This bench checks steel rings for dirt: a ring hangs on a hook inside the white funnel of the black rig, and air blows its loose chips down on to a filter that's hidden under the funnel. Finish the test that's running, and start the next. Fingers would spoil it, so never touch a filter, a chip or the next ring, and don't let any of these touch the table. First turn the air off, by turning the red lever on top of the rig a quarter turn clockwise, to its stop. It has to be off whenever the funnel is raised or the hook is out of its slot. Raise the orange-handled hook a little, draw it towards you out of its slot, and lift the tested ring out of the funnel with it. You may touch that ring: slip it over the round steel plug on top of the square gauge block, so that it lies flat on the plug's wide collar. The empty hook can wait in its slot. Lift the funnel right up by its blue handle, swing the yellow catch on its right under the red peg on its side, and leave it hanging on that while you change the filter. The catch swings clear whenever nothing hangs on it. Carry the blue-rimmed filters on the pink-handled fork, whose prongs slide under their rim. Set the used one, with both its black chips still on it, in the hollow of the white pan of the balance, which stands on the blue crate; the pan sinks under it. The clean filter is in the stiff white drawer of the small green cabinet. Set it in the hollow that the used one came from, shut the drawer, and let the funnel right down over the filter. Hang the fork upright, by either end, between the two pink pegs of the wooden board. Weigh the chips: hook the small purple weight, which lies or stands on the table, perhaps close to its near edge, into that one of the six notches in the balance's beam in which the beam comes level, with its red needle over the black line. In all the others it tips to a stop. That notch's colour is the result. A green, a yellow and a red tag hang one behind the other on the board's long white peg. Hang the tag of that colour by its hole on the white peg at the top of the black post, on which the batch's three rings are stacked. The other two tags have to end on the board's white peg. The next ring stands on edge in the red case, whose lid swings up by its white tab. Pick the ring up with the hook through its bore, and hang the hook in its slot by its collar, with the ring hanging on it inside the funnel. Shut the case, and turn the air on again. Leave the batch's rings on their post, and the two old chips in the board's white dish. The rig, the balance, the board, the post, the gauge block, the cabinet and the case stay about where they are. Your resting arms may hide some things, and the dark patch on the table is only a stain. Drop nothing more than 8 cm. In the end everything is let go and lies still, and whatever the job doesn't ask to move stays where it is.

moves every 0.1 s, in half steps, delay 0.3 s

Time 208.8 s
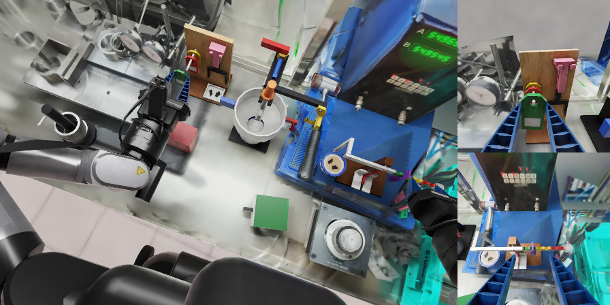C575 R609648274524571566594499466049e614610169 L482673347535512593593500464034e403625281

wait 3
L491502500e496500497
L470510497502496499490e488502488
L440518490504494500490e476502478
L413528483505492502490e465500468
L392534471505492502490e458496458
L383536457505494502490e453490451
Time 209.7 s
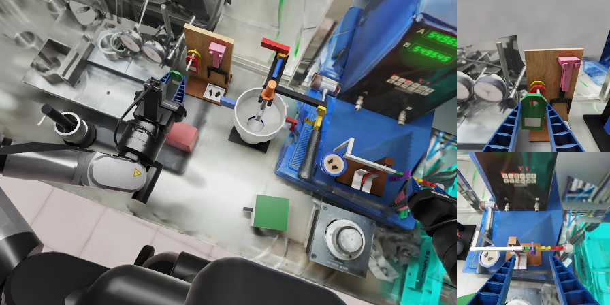C575 R609648274524571566594499466049e614610169 L478674346534511593594499466034e401624279

L380536441504496505490e454484449
L385532428503500505490e455478446
L395528417498506505490e459470446
L407522409496508506490e466464450
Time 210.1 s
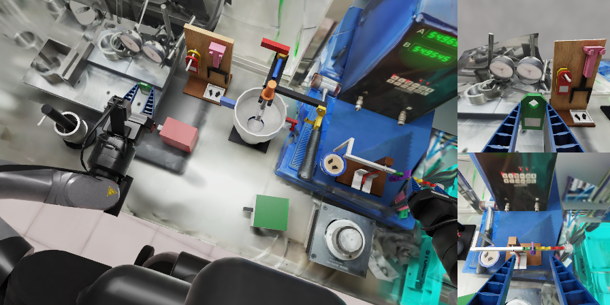C575 R609648274524571566594499466049e614610169 L454679338530505595595500470034e392622269

L422516408494510505490e473464457
L439514412490512502490e479466465
L453510423490512502490e485470472
L467506438492510502490e491476480
